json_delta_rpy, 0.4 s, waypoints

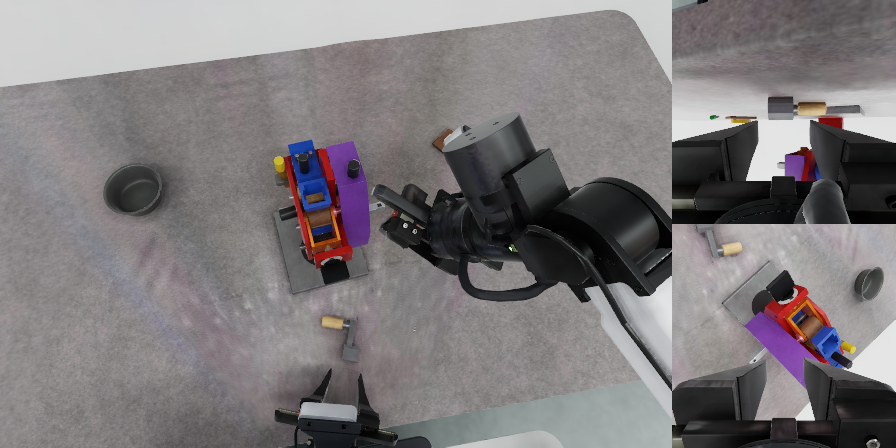R 332 -99 281, 38 39 -84, 39 75 53, 31. L 200 -19 35, 83 -30 -48, 35 94 1, 42. Camera 162 1 748, 38 -6 -92, -16 -99 0

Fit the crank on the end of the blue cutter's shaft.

{"right": {"position": {"x": -58.9, "y": -9.4, "z": 13.9}, "rotation": {"roll": 16.8, "pitch": 20.9, "yaw": -9.4}, "grip": 0.39}, "left": {"grip": 0.47}}
